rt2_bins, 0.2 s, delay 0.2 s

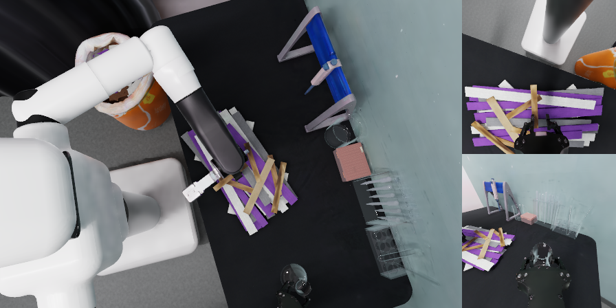R 488 -333 139, 78 57 -26, 59 -81 0, 39. L 380 56 63, 1 2 -100, -40 92 1, 31. Camera 347 -67 1154, 4 16 -99, 97 -24 0

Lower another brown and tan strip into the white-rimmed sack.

0 128 128 128 128 128 128 255 131 125 127 129 127 128 144
